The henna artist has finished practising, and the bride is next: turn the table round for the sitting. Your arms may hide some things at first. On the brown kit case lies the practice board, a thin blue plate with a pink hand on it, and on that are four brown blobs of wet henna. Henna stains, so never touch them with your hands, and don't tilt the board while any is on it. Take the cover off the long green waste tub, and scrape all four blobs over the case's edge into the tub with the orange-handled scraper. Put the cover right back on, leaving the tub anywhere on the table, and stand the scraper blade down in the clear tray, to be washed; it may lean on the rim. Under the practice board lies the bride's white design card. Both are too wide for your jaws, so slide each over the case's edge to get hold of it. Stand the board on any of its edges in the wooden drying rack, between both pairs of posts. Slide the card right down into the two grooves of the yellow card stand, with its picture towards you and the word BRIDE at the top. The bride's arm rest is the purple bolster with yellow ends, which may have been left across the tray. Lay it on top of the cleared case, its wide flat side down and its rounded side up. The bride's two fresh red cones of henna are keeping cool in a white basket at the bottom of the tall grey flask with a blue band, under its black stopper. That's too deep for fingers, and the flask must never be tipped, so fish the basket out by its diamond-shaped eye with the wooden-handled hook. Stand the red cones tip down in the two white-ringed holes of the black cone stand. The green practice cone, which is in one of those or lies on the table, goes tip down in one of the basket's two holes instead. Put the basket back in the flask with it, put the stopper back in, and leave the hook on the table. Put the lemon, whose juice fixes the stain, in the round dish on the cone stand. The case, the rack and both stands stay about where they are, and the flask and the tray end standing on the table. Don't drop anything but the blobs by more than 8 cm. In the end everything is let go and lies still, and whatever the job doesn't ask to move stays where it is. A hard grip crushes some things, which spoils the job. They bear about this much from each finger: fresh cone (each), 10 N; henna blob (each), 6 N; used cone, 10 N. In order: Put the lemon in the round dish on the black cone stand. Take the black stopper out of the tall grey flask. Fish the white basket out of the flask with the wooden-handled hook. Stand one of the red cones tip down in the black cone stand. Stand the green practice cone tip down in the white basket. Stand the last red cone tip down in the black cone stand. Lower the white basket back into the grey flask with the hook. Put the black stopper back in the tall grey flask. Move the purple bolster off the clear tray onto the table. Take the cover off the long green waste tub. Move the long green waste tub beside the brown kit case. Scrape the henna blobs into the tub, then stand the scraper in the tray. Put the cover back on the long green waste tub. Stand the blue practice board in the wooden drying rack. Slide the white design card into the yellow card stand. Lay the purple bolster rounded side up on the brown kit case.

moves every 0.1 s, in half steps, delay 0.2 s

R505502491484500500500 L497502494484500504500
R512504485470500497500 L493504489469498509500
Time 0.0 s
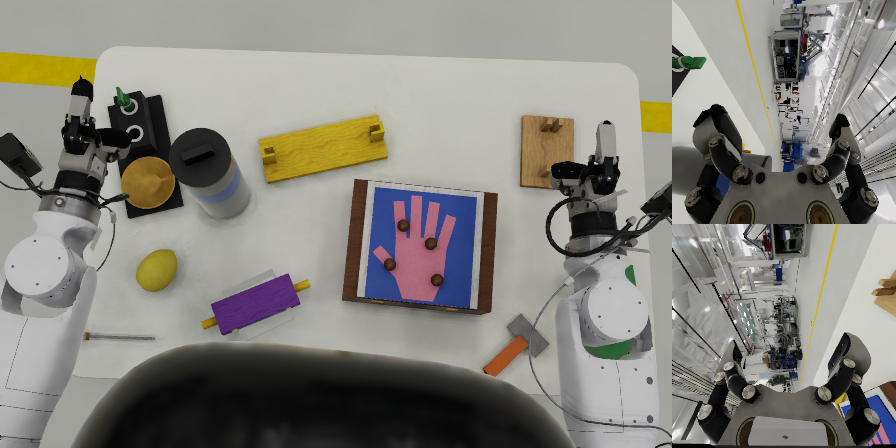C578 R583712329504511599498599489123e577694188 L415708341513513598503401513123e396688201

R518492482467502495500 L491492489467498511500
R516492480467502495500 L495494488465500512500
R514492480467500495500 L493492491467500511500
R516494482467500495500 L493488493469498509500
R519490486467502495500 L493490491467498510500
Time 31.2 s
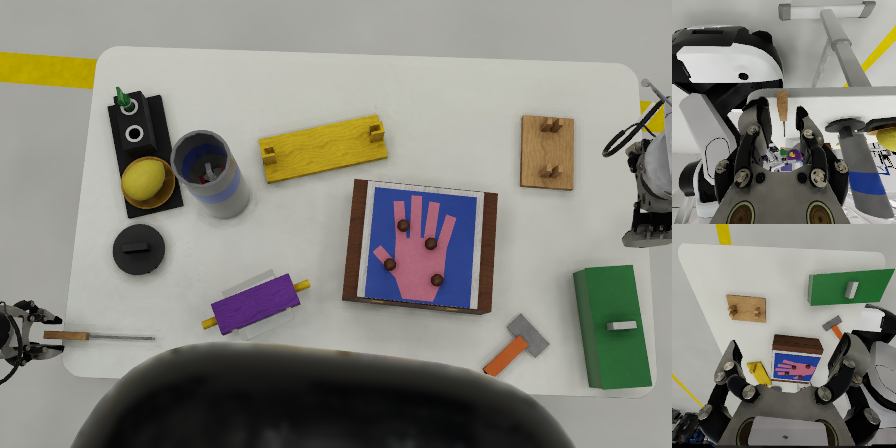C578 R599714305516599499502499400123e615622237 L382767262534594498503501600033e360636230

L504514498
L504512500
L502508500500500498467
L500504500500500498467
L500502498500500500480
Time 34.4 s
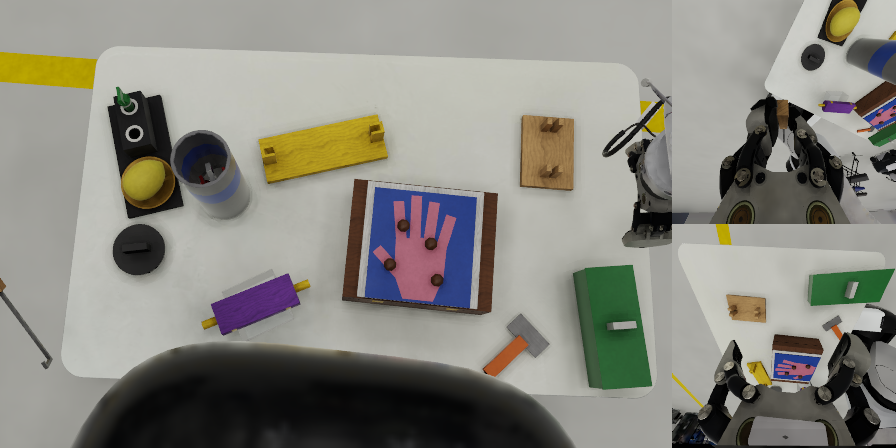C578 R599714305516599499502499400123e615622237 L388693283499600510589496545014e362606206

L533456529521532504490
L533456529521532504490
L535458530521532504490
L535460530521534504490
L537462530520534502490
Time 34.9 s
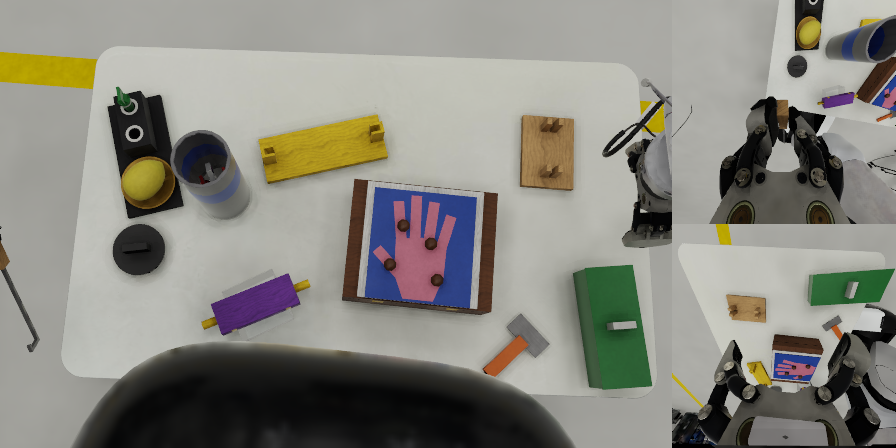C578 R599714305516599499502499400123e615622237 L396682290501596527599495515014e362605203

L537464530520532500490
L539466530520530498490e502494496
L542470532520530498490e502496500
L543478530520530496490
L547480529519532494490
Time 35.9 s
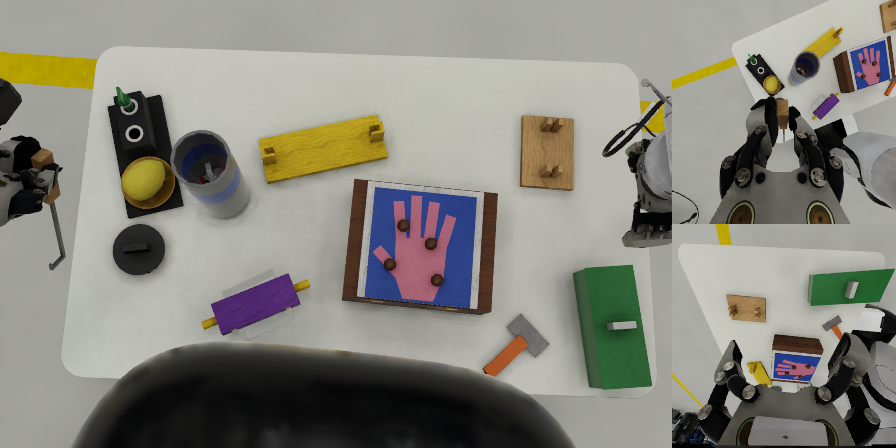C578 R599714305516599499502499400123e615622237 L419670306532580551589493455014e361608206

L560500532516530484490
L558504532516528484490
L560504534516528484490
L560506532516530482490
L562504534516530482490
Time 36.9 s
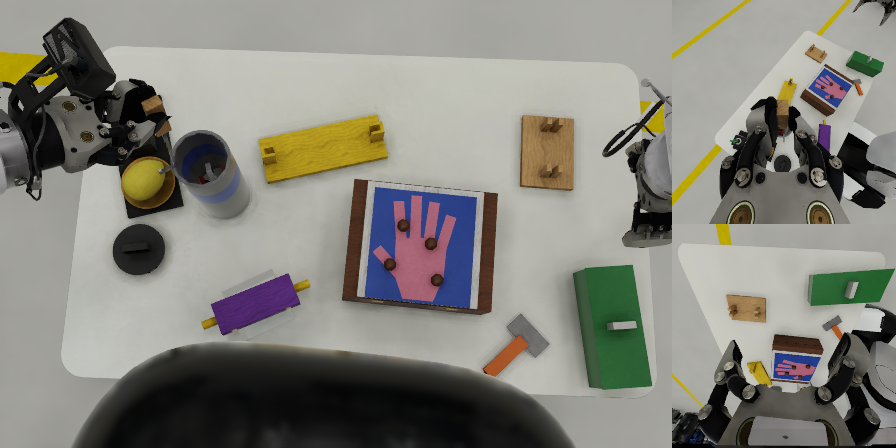C578 R599714305516599499502499400123e615622237 L448670321575550544553495415014e359628228

L530506515507514491490
L524504514505510493490
L515508510504506496490
L509512505
L504514504500502498490
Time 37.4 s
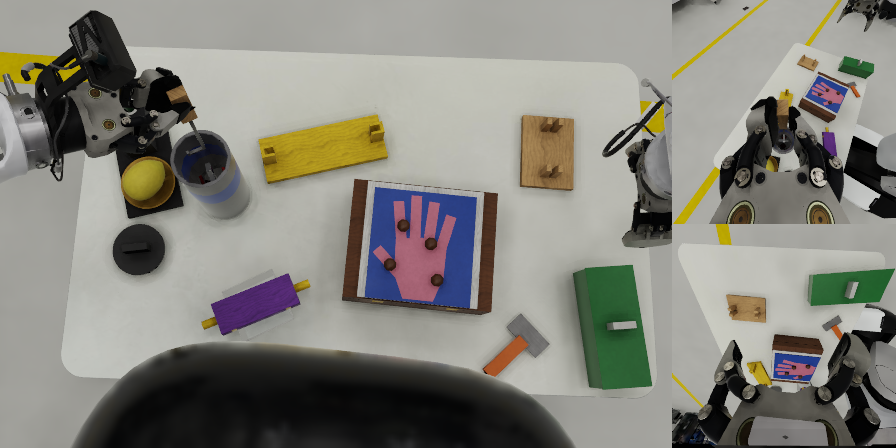C578 R599714305516599499502499400123e615622237 L454671325582542539544498410014e361634234

L506514503
L506514503502502498490
L506514503
L502508502
hold
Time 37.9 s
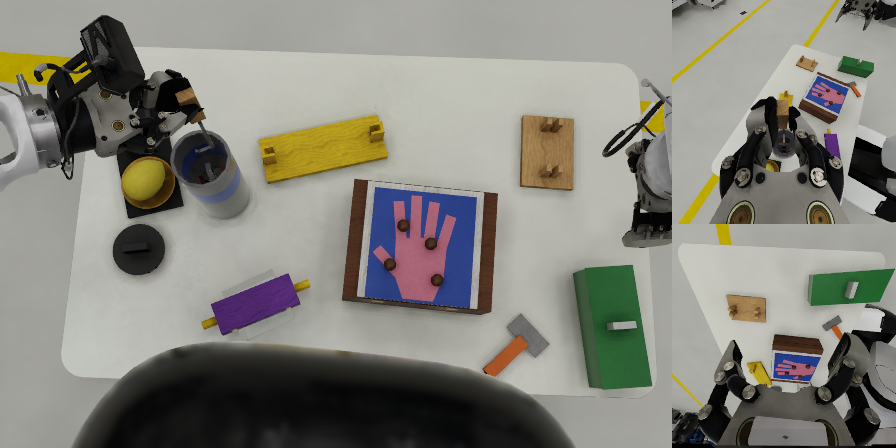C578 R599714305516599499502499400123e615622237 L455675325583541538542498409014e362636236

hold
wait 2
L502520500
L504542500
L504558500
L506556501
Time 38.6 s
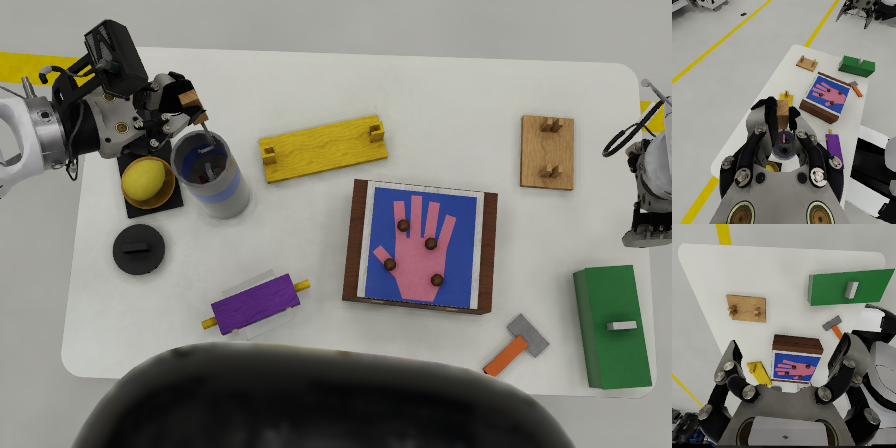C578 R599714305516599499502499400123e615622237 L456679325583541538542499409014e362638236

L506556501
L506554501
L502550502
L500546500
L500544500
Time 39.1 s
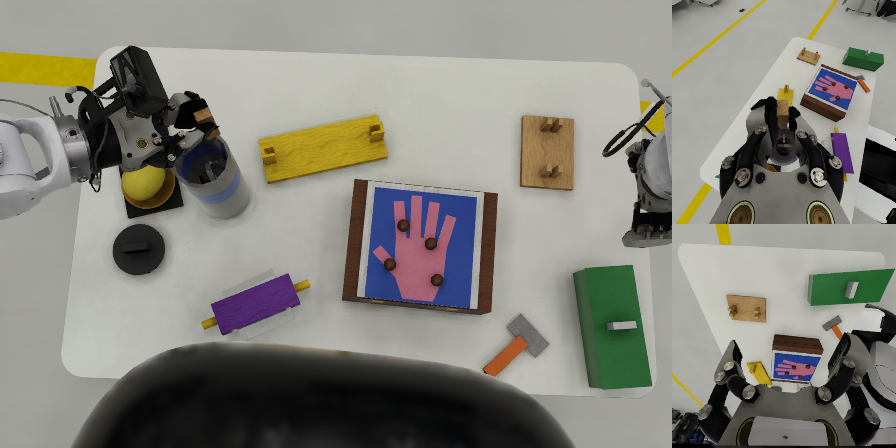C578 R599714305516599499502499400123e615622237 L457692326583541538542499409014e364643238

L500544500
L500532500
L500520500
L492508497
L483502492
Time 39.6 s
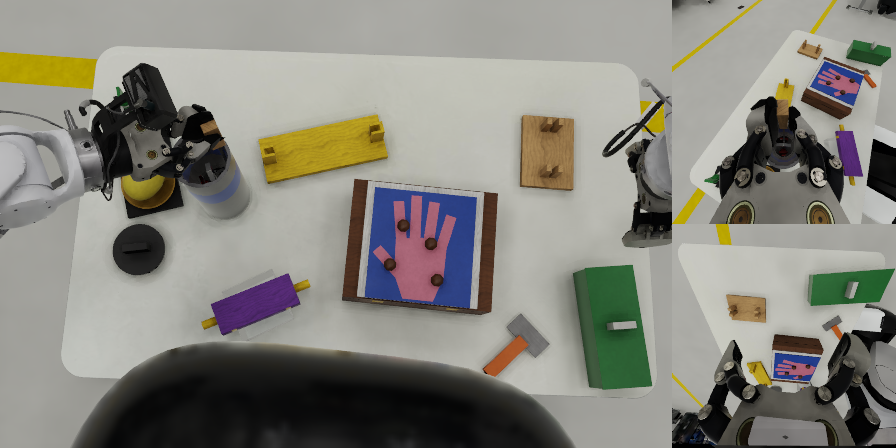C578 R599714305516599499502499400123e615622237 L457701326583541538542498409014e365646239

L475502491
L477502488
L487494491
L496488496
L502480498
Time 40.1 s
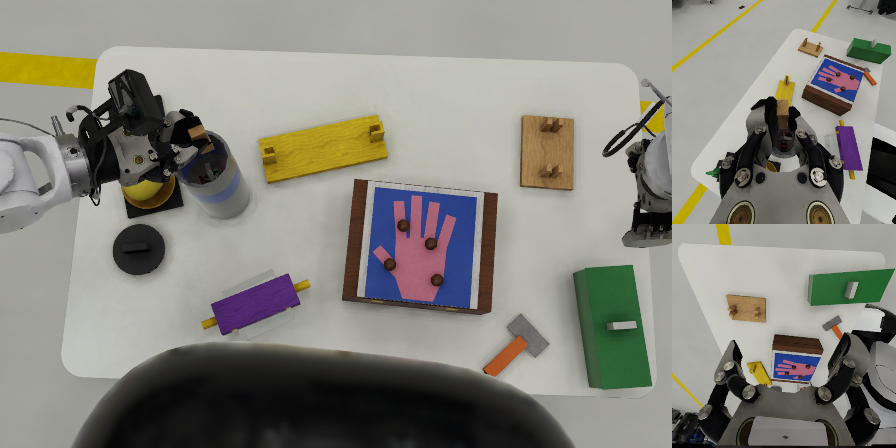C578 R599714305516599499502499400123e615622237 L452701324583541538543498410014e364644237

L502476502
L502464502
L500452500
L500442502
L502444502
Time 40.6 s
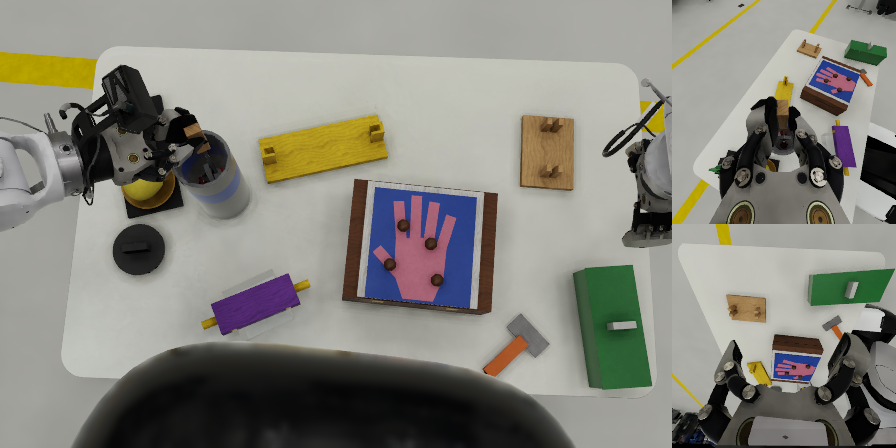C578 R599714305516599499502499400123e615622237 L452695323583541538543497410014e363642236

L502464502
L502484502
L502496500
L502496500
L502494500
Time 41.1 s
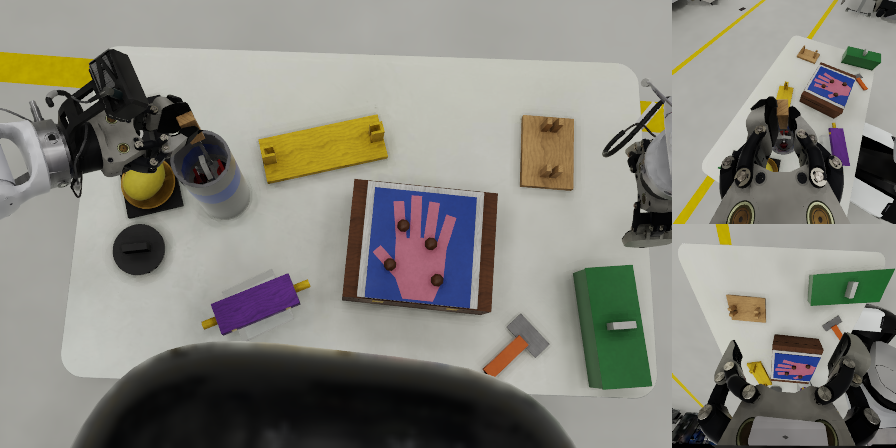C578 R599714305516599499502499400123e615622237 L452688324583541538543498410014e362639235

L502494500
L500496500
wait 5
L500486500
L500474500
L500456502
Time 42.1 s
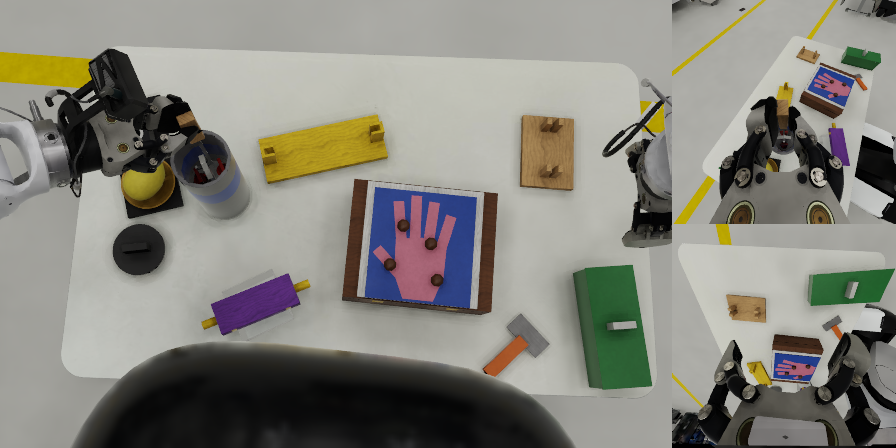C578 R599714305516599499502499400123e615622237 L452687324583541538542498409014e362638235

L500446502
L500426502502498500490
L498414500
L498406502502496500490
L498406504
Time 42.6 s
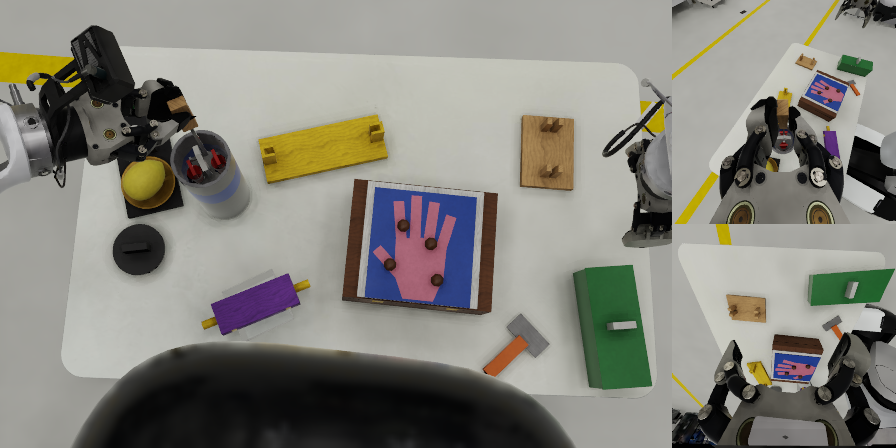C578 R599714305516599499502499400123e615622237 L452671323583541538543497410014e361634233

L498408502
L498408502502498500490
L498414496
L497420490502496500490
L491438475
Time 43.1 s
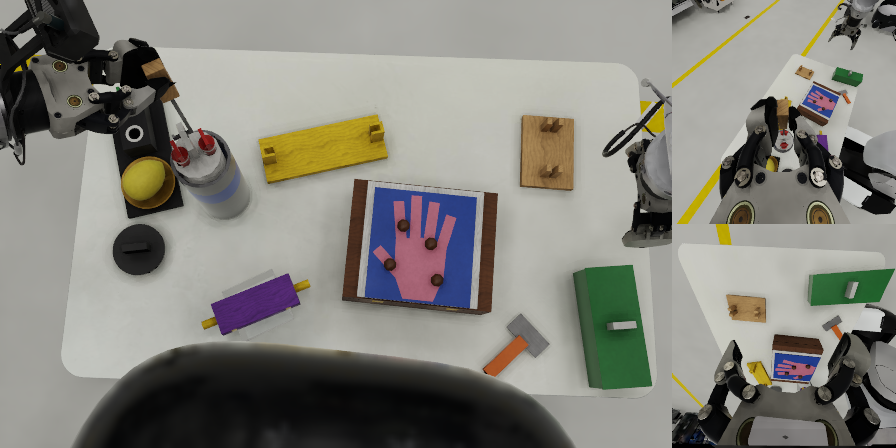C578 R599714305516599499502499400123e615622237 L452648323582541540545497411014e360628230

L490450459
L484474445500502502490
L483488435502504502490
L486500459
L486518461498504502490
